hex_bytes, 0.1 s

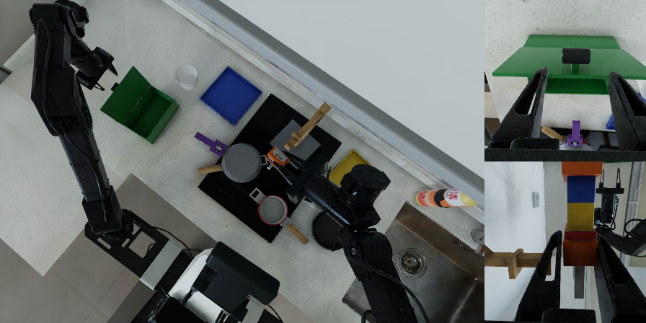R 89 574 97, -66 39 64, -70 -1 -71, 24. L -387 709 355, -1 100 1, 53 0 85, 48. Camera 900, 0 99 17, 100 0 0

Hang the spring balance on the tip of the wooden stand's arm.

8017DA7FD7FD806803FFF80080080080080080085A
